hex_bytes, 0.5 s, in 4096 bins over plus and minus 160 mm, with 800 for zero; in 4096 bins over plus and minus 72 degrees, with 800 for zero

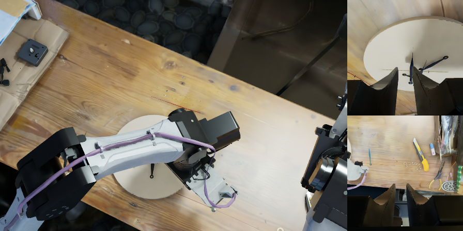R 236 790 191, 15 88 45, 94 1 -34, 16. L 1 1069 298, 0 100 2, -73 1 -68, 20. Camera 1111, 0 94 35, 100 0 0

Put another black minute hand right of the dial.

800800800800800800D127FA8088067FC7FE801C61
